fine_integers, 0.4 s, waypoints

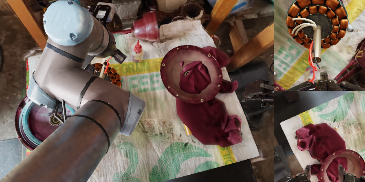R 369 -289 212, 20 14 -97, 31 93 20, 56. L 591 55 127, 34 -25 -91, 73 68 8, 0. Camera 243 56 714, 33 -9 -94, -12 -99 5
36872,-28904,21152,4992,29123,2619,5642,59110,5456,12655,10964,24800,-1334,9

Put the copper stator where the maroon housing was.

36863,-28896,21169,4992,29123,2616,5666,57155,6717,14559,10943,24840,-1365,5035
